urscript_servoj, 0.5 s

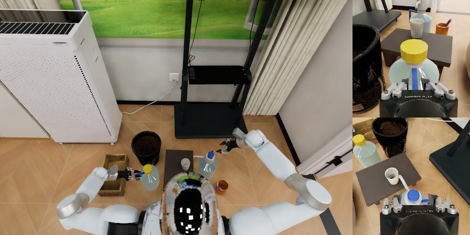R joints 4 24 -49 90 41 -34 -48, 532 -254 452, 25 47 -85, 88 -48 0, 61. L joints 45 -35 23 -57 -36 -24 54, 424 288 211, 28 -77 -58, -94 -34 0, 29. Camera -104 36 1549, 63 0 -78, 4 -100 2
servoj([0.0644, 0.4200, -0.8625, 1.5635, 0.7182, -0.6004, -0.8350]) # right
rq_move(102) # right
servoj([0.7826, -0.6137, 0.4044, -0.9956, -0.6204, -0.4201, 0.9399]) # left
rq_move(182) # left

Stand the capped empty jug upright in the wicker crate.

rq_move(101) # right
servoj([0.7907, -0.5652, 0.3974, -1.0618, -0.6395, -0.3890, 0.9358]) # left
rq_move(255) # left
